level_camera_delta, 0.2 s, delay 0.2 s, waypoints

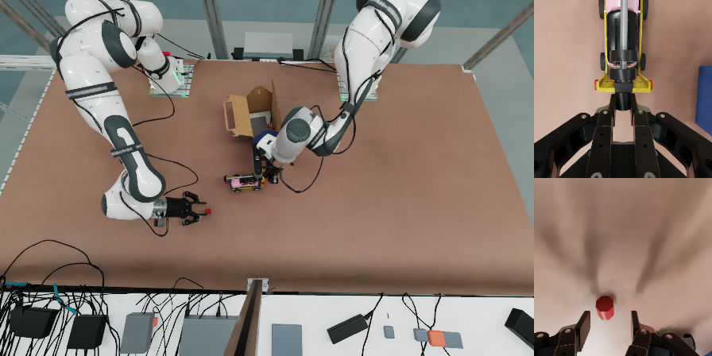R -270 899 158, 63 77 9, -11 -3 99, 47. L 7 829 295, -24 97 -1, -12 -1 99, 20. Camera 932, 1 95 32, 100 -1 0

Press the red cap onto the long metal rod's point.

R503516493497500500491 L500500500500500501480
